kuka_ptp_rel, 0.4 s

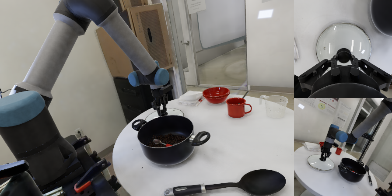R joints -177 -45 105 -149 -90 84, 588 161 62, -1 0 -100, -99 -15 1, 43. Camera 62 -522 467, 51 79 -33, 77 -60 -24

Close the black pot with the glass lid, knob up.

PTP_REL {A1 0.00, A2 -8.21, A3 -0.17, A4 8.38, A5 0.03, A6 -0.02}
GRIP(3.1)
